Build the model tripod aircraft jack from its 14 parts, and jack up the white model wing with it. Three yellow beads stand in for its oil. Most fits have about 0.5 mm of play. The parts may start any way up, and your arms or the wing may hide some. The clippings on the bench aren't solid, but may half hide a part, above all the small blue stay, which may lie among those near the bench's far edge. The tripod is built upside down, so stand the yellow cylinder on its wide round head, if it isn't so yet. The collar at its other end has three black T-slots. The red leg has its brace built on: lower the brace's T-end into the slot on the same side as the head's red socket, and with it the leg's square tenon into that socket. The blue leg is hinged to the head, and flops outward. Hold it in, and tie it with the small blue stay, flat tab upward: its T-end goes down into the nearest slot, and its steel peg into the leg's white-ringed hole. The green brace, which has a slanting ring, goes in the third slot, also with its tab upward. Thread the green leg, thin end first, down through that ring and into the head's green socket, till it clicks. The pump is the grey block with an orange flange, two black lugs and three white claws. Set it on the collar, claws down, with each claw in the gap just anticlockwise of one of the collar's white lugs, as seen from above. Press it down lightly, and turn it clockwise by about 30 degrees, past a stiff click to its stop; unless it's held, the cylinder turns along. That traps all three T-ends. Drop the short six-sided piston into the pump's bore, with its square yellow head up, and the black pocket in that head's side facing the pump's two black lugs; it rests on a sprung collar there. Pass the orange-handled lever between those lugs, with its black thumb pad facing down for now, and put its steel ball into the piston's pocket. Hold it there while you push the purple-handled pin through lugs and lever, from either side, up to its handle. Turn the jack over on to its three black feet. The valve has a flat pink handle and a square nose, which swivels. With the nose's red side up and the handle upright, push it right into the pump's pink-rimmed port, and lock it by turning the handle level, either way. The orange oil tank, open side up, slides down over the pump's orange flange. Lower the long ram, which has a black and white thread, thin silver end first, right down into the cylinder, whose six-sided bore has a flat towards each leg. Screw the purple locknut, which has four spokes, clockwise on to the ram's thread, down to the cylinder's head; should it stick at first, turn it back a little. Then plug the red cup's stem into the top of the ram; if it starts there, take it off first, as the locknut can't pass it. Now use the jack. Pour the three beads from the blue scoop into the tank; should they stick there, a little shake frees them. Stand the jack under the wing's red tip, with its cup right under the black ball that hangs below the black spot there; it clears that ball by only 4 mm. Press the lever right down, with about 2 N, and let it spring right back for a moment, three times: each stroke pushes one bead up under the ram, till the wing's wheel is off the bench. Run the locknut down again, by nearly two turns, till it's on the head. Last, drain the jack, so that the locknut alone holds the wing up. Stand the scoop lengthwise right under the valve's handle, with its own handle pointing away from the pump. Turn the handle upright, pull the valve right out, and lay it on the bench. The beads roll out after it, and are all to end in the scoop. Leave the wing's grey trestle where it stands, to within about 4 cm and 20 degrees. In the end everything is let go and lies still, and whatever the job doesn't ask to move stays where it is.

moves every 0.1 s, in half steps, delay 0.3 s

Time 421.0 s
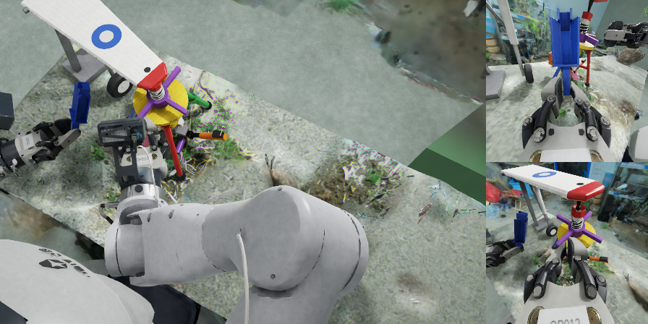C569 R456687340489523597599500511000e517613271 L419708348591495542539472412012e319662276

R588502516499454496500
R585500533501454494500
R582502543501456494500
R571500552502456496500e532534500
R562502556500454497500e532558514
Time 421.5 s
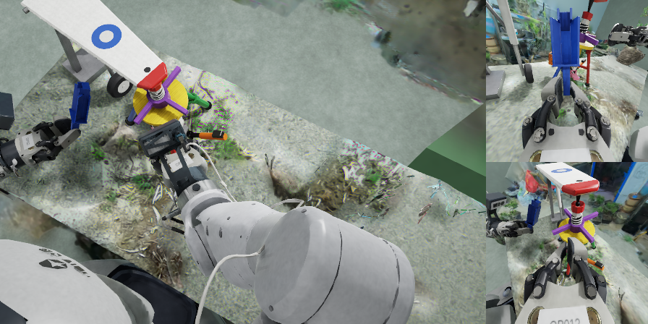C569 R466687338449524583586502552000e522601263 L419708348591495542539472412012e319662276

R548502561502452499500
R538502564502452499500
R495504555502474499500
R459502549
R440502530
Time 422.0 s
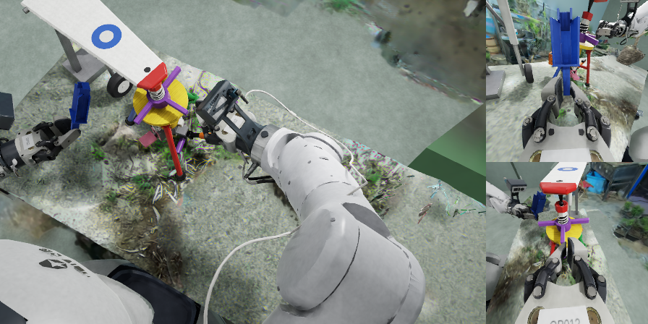C569 R479686349418525552554501584000e526610264 L419708348591495542539472412012e319662276

R450500523
R470500492500524500500
R483500463500550500500
R477502440497556502500
R464502442497552502500e514454468
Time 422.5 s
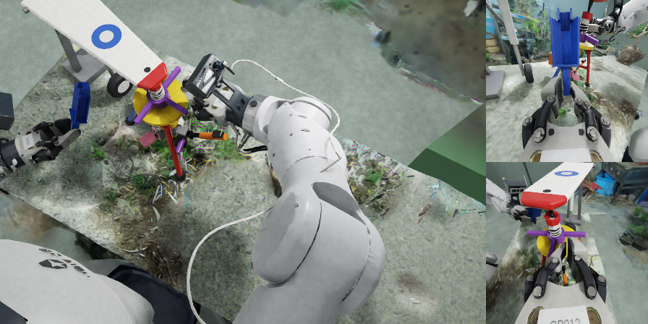C569 R471687359417524551552499585000e521616270 L419708348591495542539472412012e319662276

R453504455497546502500e508482484
R448500465498546504500
R448498475500538503500
R446502479497530502500
R469502490497518502500
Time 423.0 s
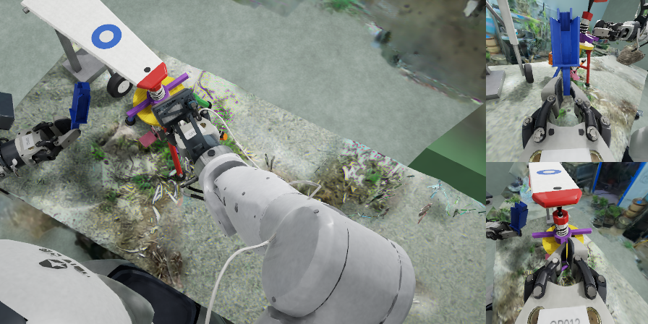C569 R467687351452524584587498550000e523605264 L419708348591495542539472412012e319662276

R480500492
R496500498
hold
hold
R507500478 L500488493496500508490
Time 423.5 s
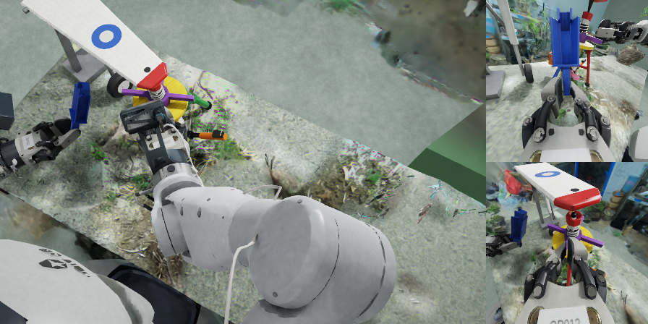C569 R460687348468525592595500533000e520607267 L419708348591495542539472412012e318661276

R513500456 L501476484493498517490
R521502446 L502484464489498533490
R521502446 L501502450482498544490
R535516460498496501500 L503520442479498547490
R550528474498492501500 L506528442481498546490
R581560489492486496500 L507538444481496546490
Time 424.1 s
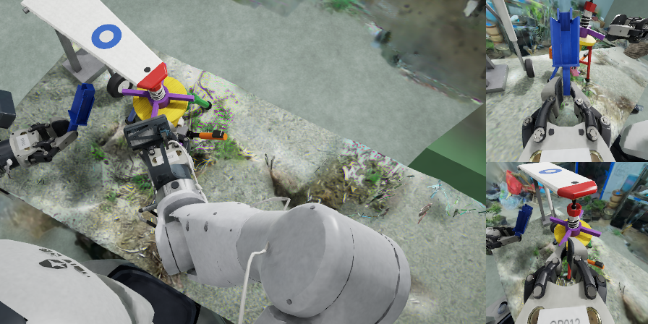C569 R462687340468524592595500533000e523606265 L418706345589514544546474415012e314651277

R596582498488480494500 L509542447482496547490
R609596506484478487500e527524490 L513548449481498546490e510504545
R603604508480476482500e523534498 L517552451481498546490e520528559
R598604514475474479500 L524558461481496546490
R591608514471472476500 L534562468481498546490
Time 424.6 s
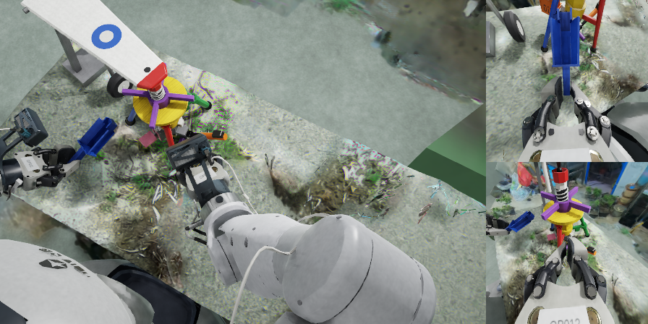C569 R476699335455530584588502547000e528607262 L418717332570558542560483422012e312641281

R567590519478476479500 L545554488486498532490
R546574516483484483500 L554544503491498519490
R520540511490492490500 L533524506496500508490
R508514504e504512499 L514506502
Re509504496
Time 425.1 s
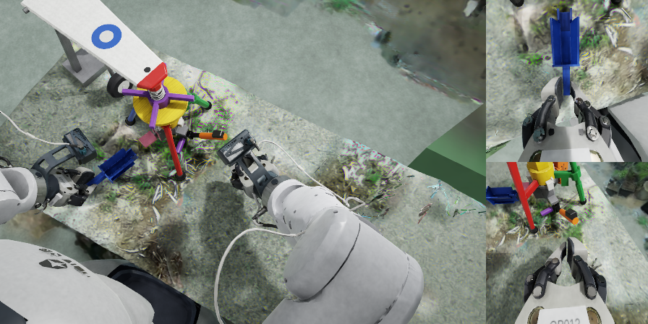C569 R496723337445554564576501565000e529616265 L423733325541585533567496426012e320659290

hold
hold
hold
hold
L513500511
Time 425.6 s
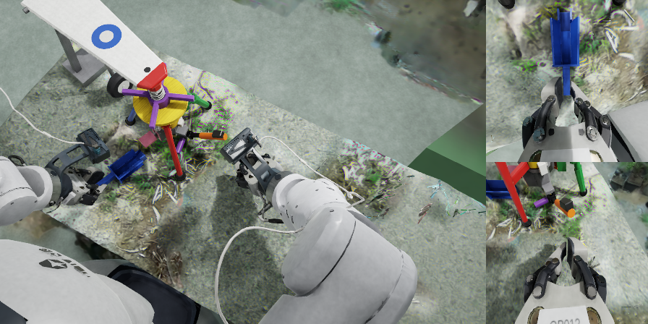C569 R498727338445557561574500567000e529619266 L426735326540586532567497426012e325666292

L525500521503498500490
L532498531
L532500528503500500490
L531498530506500501490
L529498526
L520500518
L516500516503500500490
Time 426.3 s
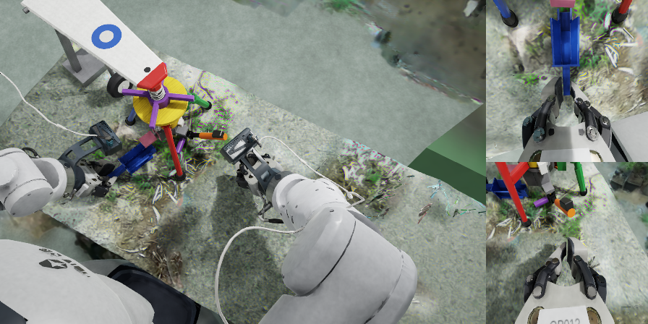C569 R498727338445558561574500567000e529619266 L431735331539586534567499426012e330671294

L514500512
L513500511
L510500510503498500490
L510500510
L510500507
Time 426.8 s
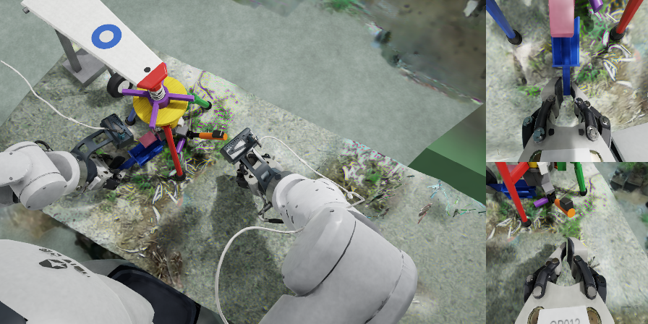C569 R498727338445558561574500567000e529619266 L436735335538585535567500426012e335675296

L505502507
L501506502
L500506500
hold
hold
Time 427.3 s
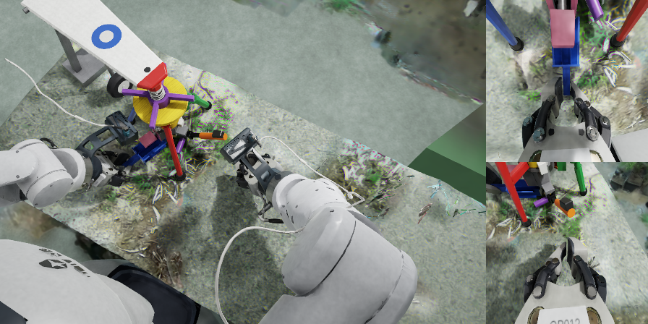C569 R498727338445558561574500567000e529619266 L438735337538585536568501427012e337677297

hold
hold
L500500500500500500514
L500500500500500500514
L500500500500500500512
hold
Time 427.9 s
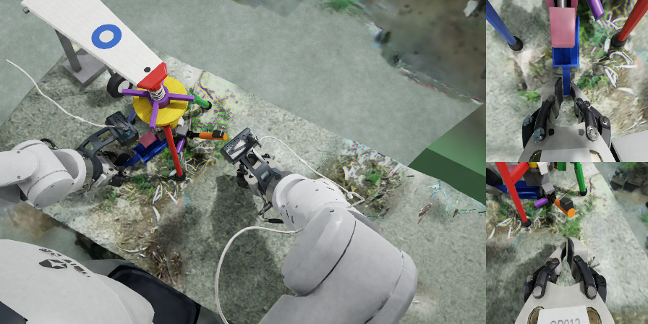C569 R498727338445558561574500567000e529619266 L438736337538585536568501427013e337677297

hold
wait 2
L493482493
L485466486
L480456485
L478454483
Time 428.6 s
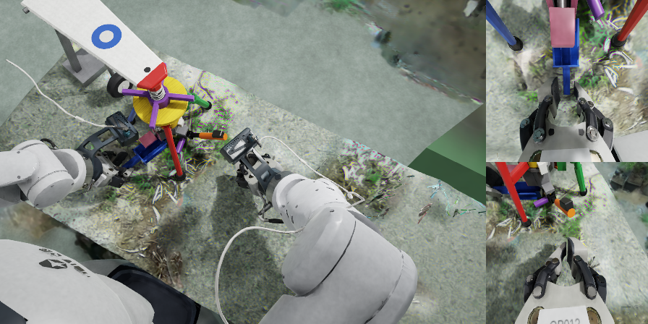C569 R498727338445558561574500567000e529619266 L438735337538585536568501427025e337676297

L489472491
L496490498
hold
hold
hold
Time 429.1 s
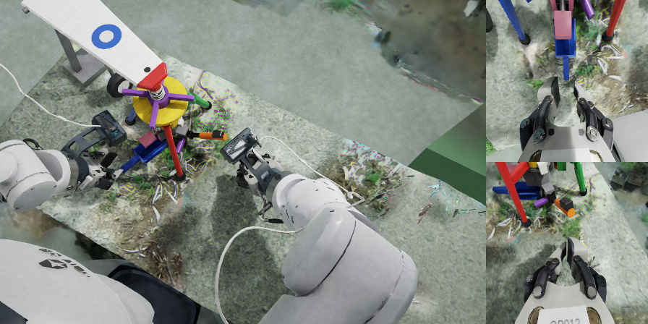C569 R498727338445558561574500567000e529619266 L434727333538585536568501426025e332672297

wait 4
L500492503494498492495
L500484503489494481495
L498480514483490466500
L498484514477488457500
L490492524476484456500
L493496525474484457500
L494500526474484457500
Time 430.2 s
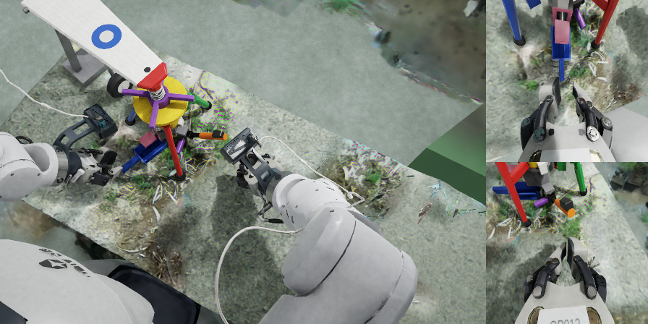C569 R498727338445558561574500567000e529619266 L436724333553580528569479430021e328670292

L496498525473484455500
L497502524473484455500
L499504526473484455500
L503506525473484455500
L504506527473484455500e538546468
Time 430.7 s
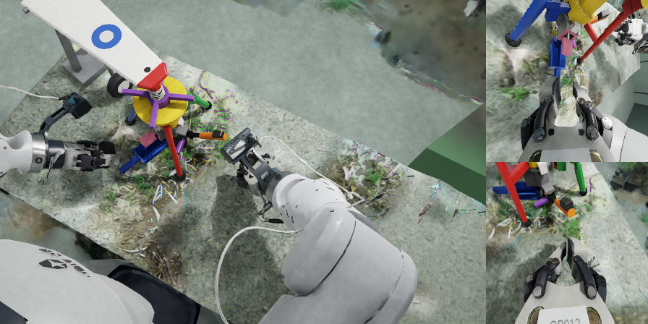C569 R498727338445558561574500567000e529619266 L436721337579558519558437448021e325670279

L509506526473486455500e546550475
L512508528475486454500
L517510524479488463500
L520514515484492474500
L515506507492496486500
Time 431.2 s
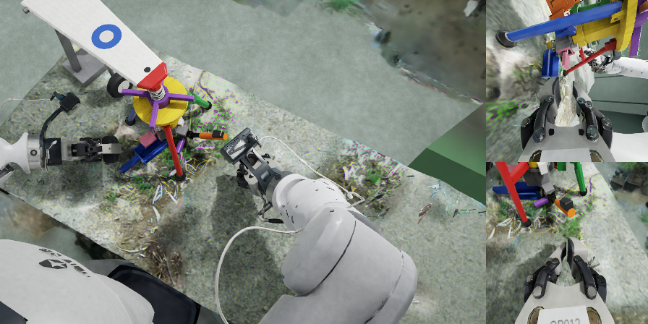C569 R498727338445558561574500567000e529619266 L438721343595525520530409473021e332679272

L507504503
hold
L504500499
L503500498
L503500498
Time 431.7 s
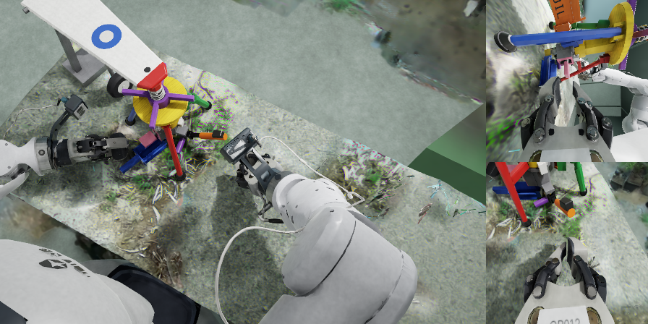C569 R498727338445558561574500567000e529619266 L441723346597512523516403483021e339685272

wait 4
L514502502
L525502504
L529502506
L521502505
L516502506
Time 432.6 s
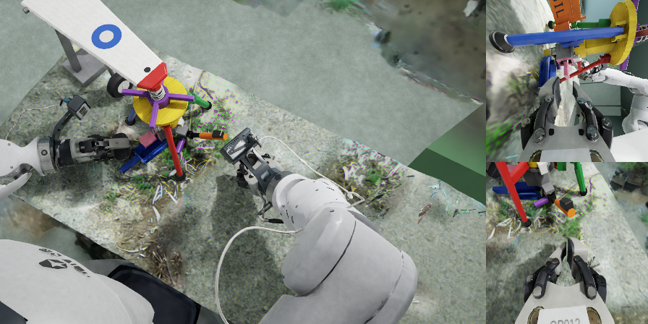C569 R498727338445558561574500567000e529619266 L443723346597512522516403482021e340686272

L513502505
L512502504
L512502504
L512502504
L511502505
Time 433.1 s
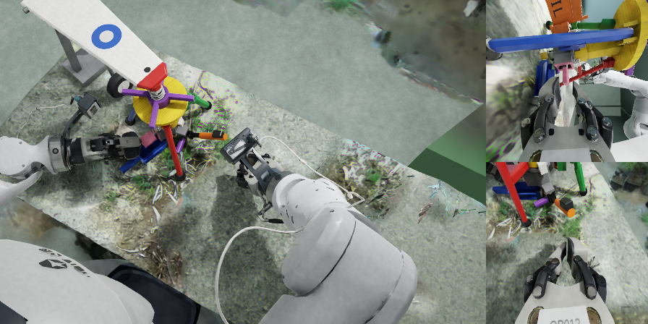C569 R498727338445558561574500567000e529619266 L448723347597512522516403482021e343688274

L508502504
L502502503501500502480
L501500502501500502480
L498500501501498502490
L498500501500498500493
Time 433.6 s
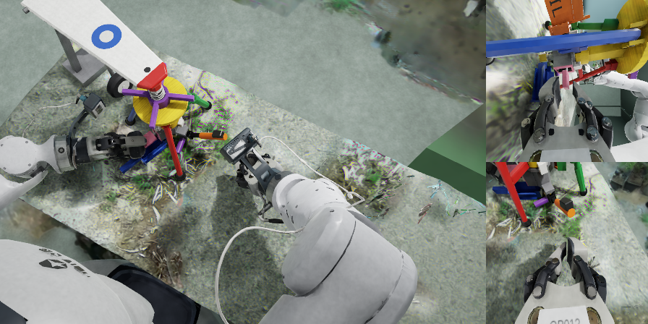C569 R498727338445558561574500567000e529619266 L450724347597512522516403482016e344689274

L498500501500500500493
L498500501500500500493
hold
hold
hold
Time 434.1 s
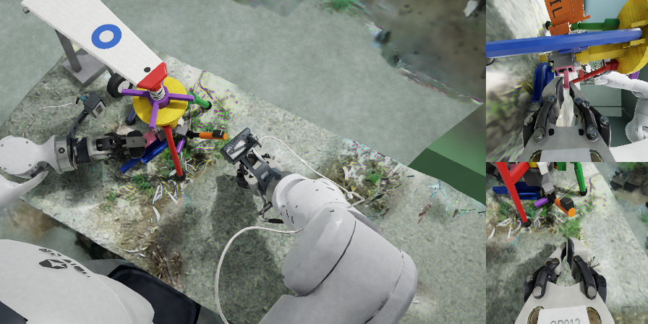C569 R498727338445558561574500567000e529619266 L450724347597512523516403482009e344689274

hold
L500500500515500514493
L500500500529500526493
L500498500534500530493
L500498497534500530493
L500498497534500530493
L500498497531500530493
L500498497531500530493
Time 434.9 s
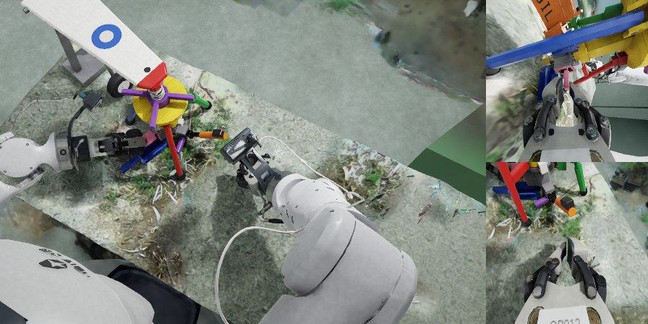C569 R498727338445558561574500567000e529619266 L450724348593525527533413463009e341687274

L502498496534500530493
L502498496534500530493
L504498495534500530493
L504498495534502530493
L504496495534502530493
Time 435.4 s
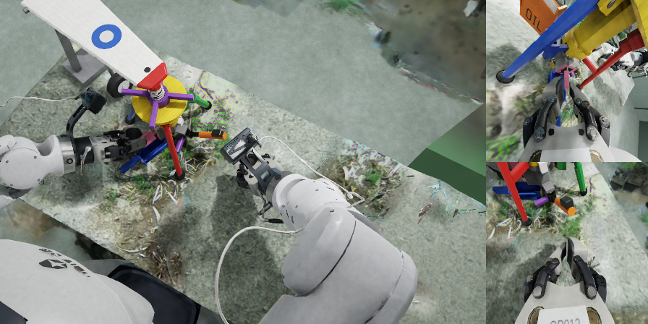C569 R498727338445558561574500567000e529619266 L450724348584540537555441441009e337684275

L504496495532502531493
L507498495531500530493
L507498495532500528493e510506510
L507498495532502528493
L507498495519502516493
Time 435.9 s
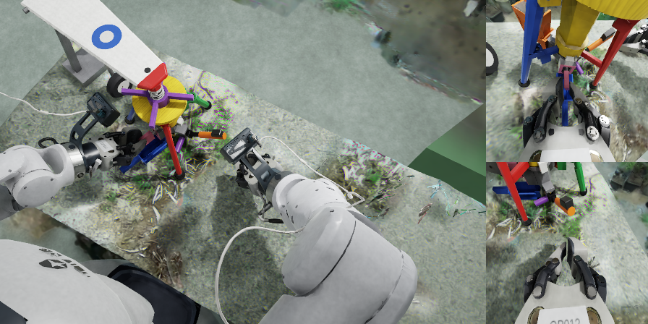C569 R498727338445558561574500567000e529619266 L449724348570549551567480428009e336683278

L507498495
hold
hold
hold
hold
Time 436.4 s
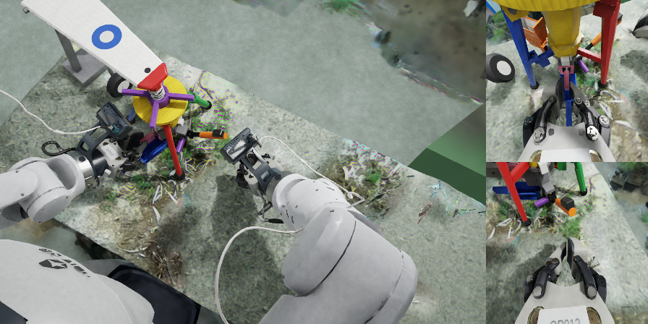C569 R498727338445558561574500567000e529619266 L449724348563550560568503426008e338683280

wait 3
L500498500500500500514
L500498500500500500505
hold
L498504501
L498504501
hold
hold
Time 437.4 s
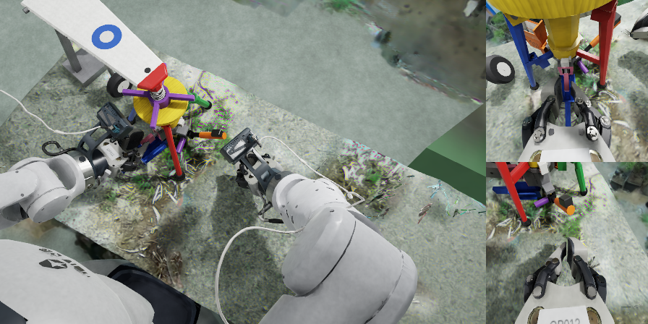C569 R498727338445558561574500567000e529619266 L450723348563549560567503426013e338683280

L499500498500500500495
L499500498500500500495
L500500500500500500495
L500500500500500500495
L500500500500500500495
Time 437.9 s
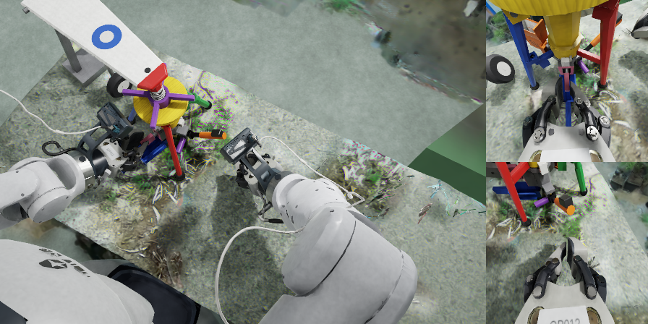C569 R498727338445558561574500567000e529619266 L450724348563549560567503426010e338683280

L500500500500500500495
L500498500500500500508
hold
L496498498
L494498495
L493498493
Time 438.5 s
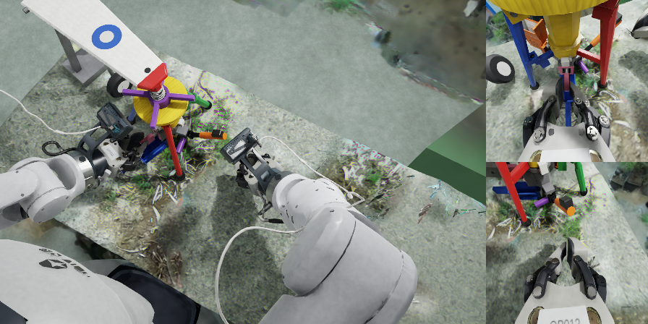C569 R498727338445558561574500567000e529619266 L450724348563549560567503426009e337683280

L493498493
L493498493
L491498491
L495498496
hold
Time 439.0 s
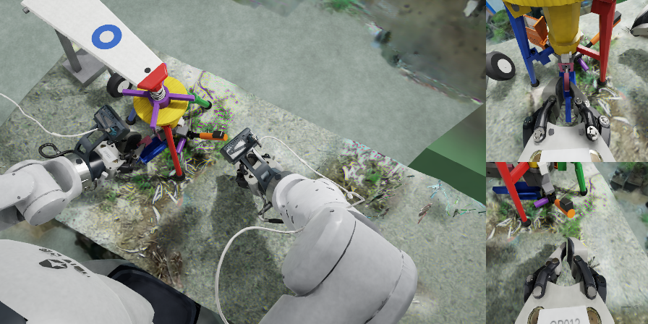C569 R498727338445558561574500567000e529619266 L448723346563550560567503426009e336682279

hold
hold
L496498498
L494498495
L493498493
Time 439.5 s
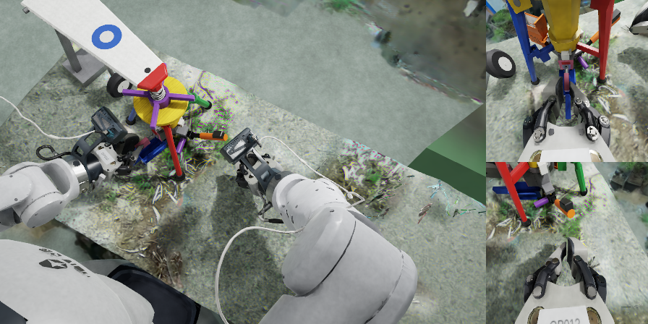C569 R498727338445558561574500567000e529619266 L447723346563550560567503426009e335681278

L493498493
L493500493
L493500493
L495500496
hold
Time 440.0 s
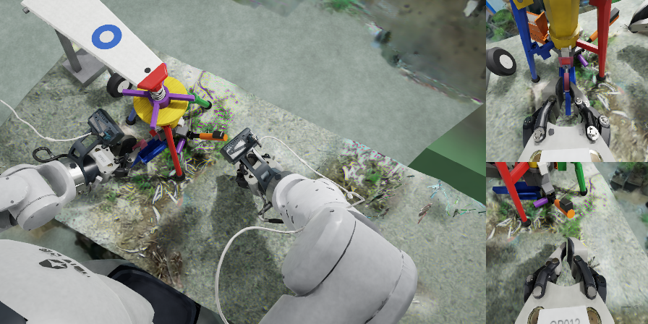C569 R498727338445558561574500567000e529619266 L446723344563550560567503426009e334680278

hold
hold
hold
hold
hold
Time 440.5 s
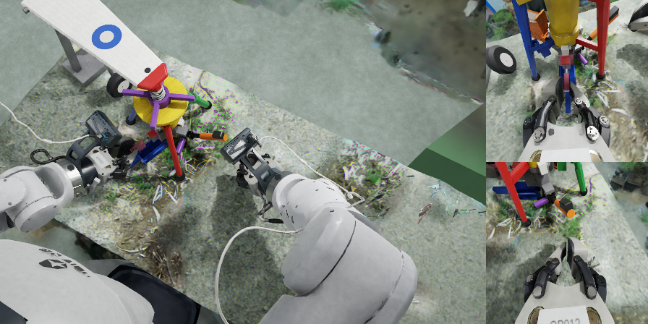C569 R498727338445558561574500567000e529619266 L445723343563550560567503426009e333680277

hold
L495500496
L493500493
L491500491
L491500491
L489502491
L489502491
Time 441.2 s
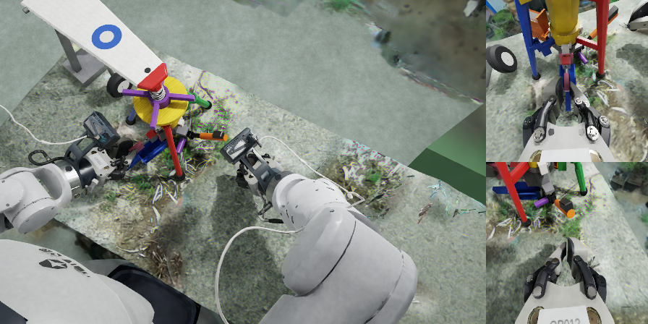C569 R498727338445558561574500567000e529619266 L444723343563549560567503426009e332679276

L490502490
L491502491
L491502491
L490502493
L490502490
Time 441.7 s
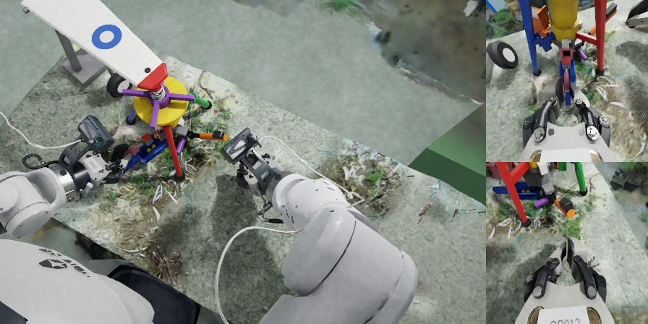C569 R498727338445558561574500567000e529619266 L442723341563549560567503426009e330677275

L490502490
L494502495
hold
hold
hold
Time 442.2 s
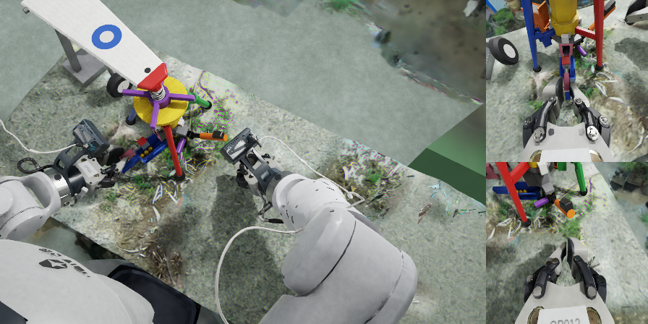C569 R498727338445558561574500567000e529619266 L440723339563549560567503426009e328675274

hold
L501492477497512500490
L504482458497522500492
L505486428497538500493
L508498401496552498493
L504518392496556501493
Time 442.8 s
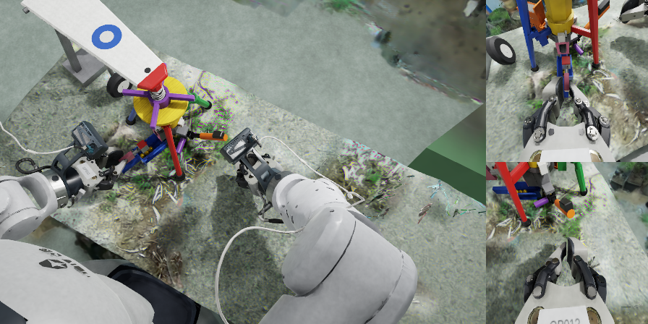C569 R498727338445558561574500567000e529619266 L440722336566550556563502423009e326672275

L502528393494556502493
L500538414495544503493
L499542440498530501493
L501534470498516501493
L500528490
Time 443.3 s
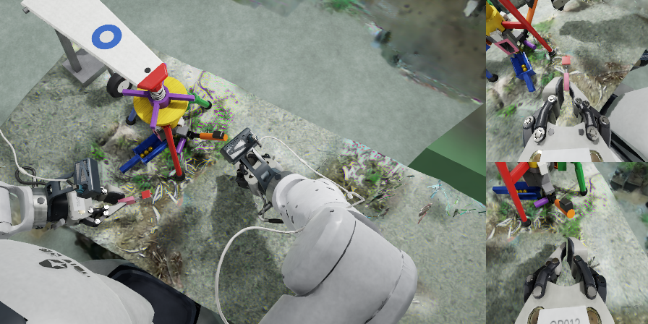C569 R498727338445558561574500567000e529619266 L442724311584550519523498403009e319661281

L503520500
L502520499
L502512499
L500504497
hold
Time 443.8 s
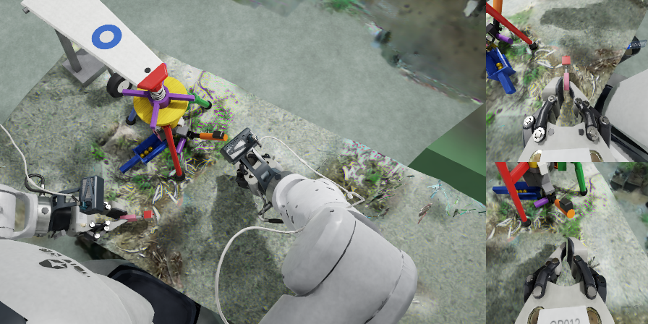C569 R498727338445558561574500567000e529619266 L442731306585551510513497401009e320663282

hold
L502504499
L502508499
L500510500
L500510500
L500506500500500500514
L500502500500500500514
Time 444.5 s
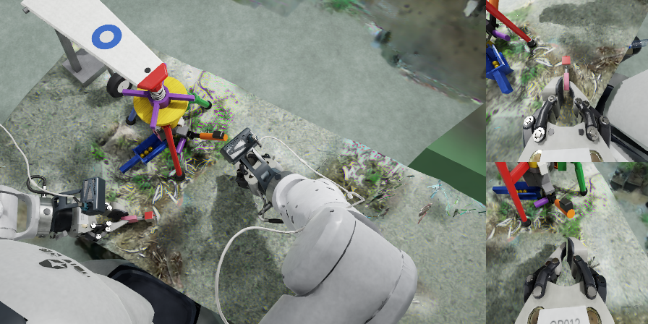C569 R498727338445558561574500567000e529619266 L442733306585551510513497401009e320664281

L502500499500500500511
hold
hold
hold
hold
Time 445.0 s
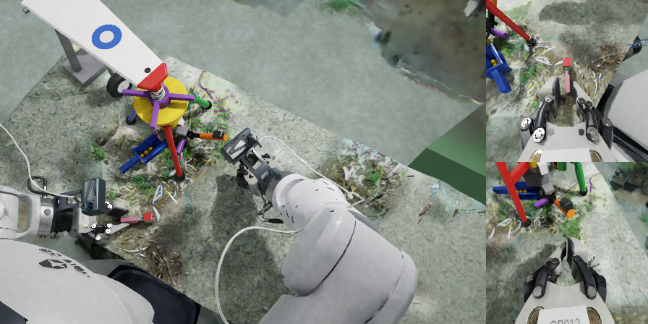C569 R498727338445558561574500567000e529619266 L442734306585551510513497401021e320664281

L489490498
L477480499
L470476499
L469476498
L470476496
L470476496
L482484498
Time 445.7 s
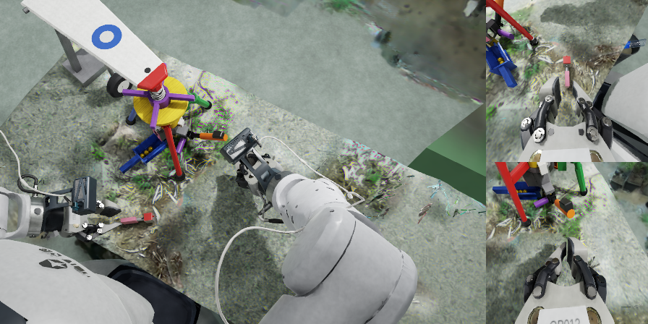C569 R498727338445558561574500567000e529619266 L438730306585551510514497401021e318658283

L492496499
hold
hold
hold
R516484481500500500540 L489484508500500500540
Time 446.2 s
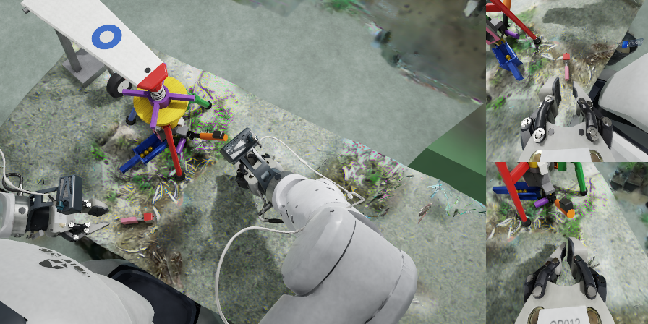C569 R498727338445558561574500567000e529618266 L434726305585551510513497401021e315650286

R533466464500500500540 L479470515500500500540
R532468470500500500540 L484474512500500500537
R529470472500500500540 L484478509500500500518
R528470468500500500528 L484474512500500500507
R532468470500502500515 L484476512
R517480483 L491486504
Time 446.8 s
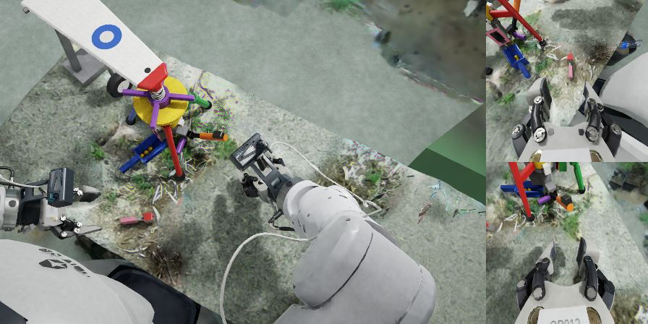C569 R502722333445558560574500567048e531613262 L431722307585551511514497401066e314642291

R514484485 L491490501
R513484484e514488478 L492488503
R516484484e515488477 L492488503
R512486489 L494490502
R509490491 L493494500
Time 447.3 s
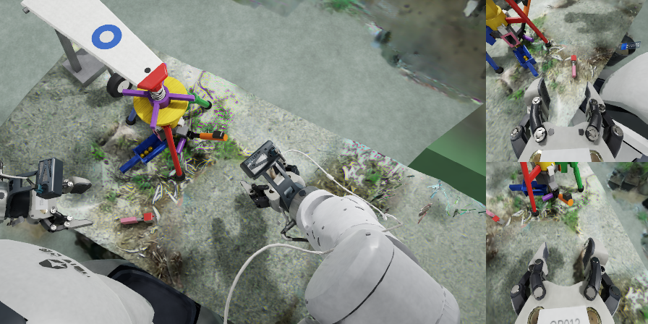C569 R508717327445558561574500567069e533608257 L428717310585551511515497401070e316630300

R509492491 L494496499
R507492493 L494496499
R507492493 L496494501
R507492493 L496496501
R507492493 L497496502
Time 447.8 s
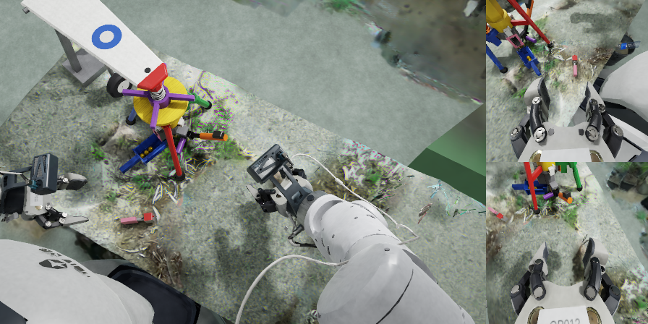C569 R510714325445558561574500567069e535606254 L426715311585551511514497401070e322622309

R504496495
hold
hold
hold
hold
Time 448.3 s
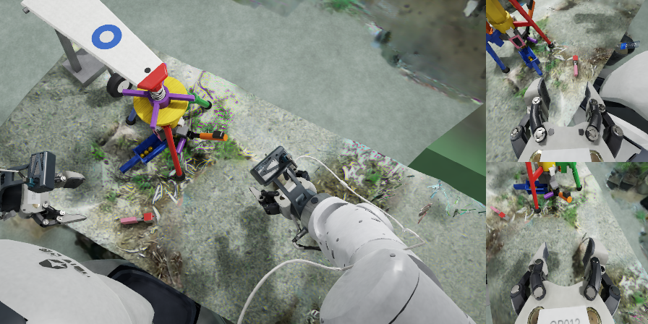C569 R512713323445558561574500567069e536605252 L425714311585551510514497401070e324618312

hold
hold
hold
hold
hold
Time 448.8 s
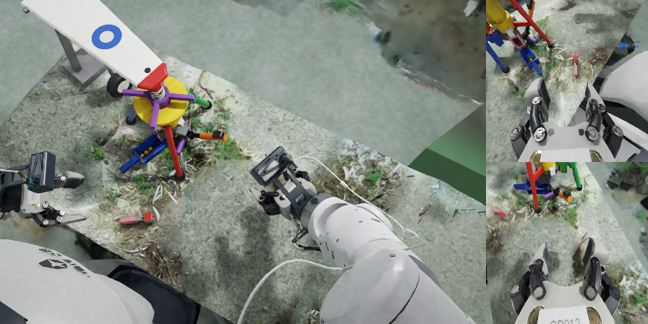C569 R511713323445558561574500567069e536605252 L425714311585551510514497401070e324618312

hold
hold
hold
hold
hold
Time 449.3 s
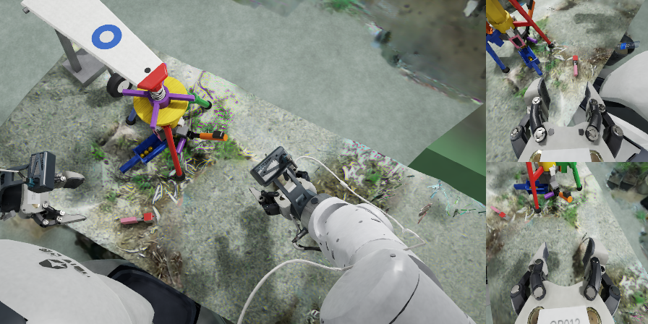C569 R512713323445558561574500567069e536605252 L425714311585551510514497401070e324618312

done
